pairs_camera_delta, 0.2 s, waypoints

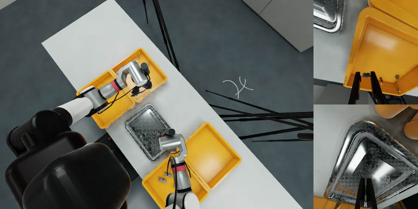R 37 218 939, 0 18 98, -35 92 -17, 3. L -84 -135 947, -5 26 96, -88 -47 9, 18. Camera 1019, 0 -18 -98

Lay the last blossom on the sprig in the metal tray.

R: position x=+0 y=+0 z=+0 rotation rx=+0.1 ry=+0.0 rz=+0.0 grip=-3 | L: position x=+0 y=+0 z=-1 rotation rx=+0.1 ry=+0.2 rz=+0.3 grip=-5
